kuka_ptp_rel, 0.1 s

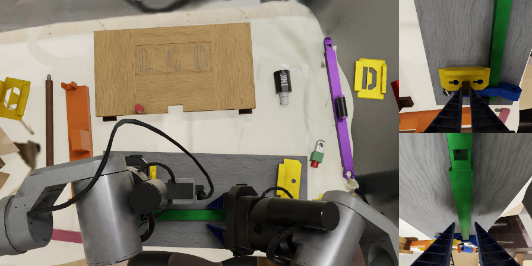R joints -16 -43 43 -120 -52 66 51, 207 -42 24, 0 46 -89, -100 -1 0, 35. L joints -47 41 -61 -116 50 92 102, 261 100 40, 0 -5 -100, -100 0 0, 14. Camera 304 1 749, 10 -3 -100, 0 -100 3

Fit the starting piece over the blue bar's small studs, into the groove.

R: PTP_REL {A1 -0.01, A2 0.40, A3 0.26, A4 0.55, A5 0.27, A6 -0.24, A7 -0.18}
R: GRIP(34.8)
L: PTP_REL {A1 0.12, A2 -0.03, A3 -0.19, A4 0.23, A5 -0.27, A6 -0.31, A7 0.10}
L: GRIP(0.0)
